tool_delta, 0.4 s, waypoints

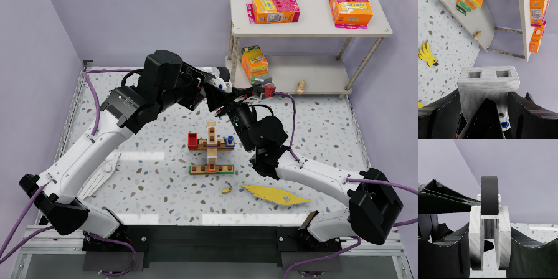R 11 577 491, -44 -39 81, 64 49 59, 31. L -5 578 491, 43 48 77, 33 -87 36, 55. Camera 961, 0 87 49, 100 -1 0

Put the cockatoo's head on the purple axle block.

R500500500500500500469 L500500500500500500518
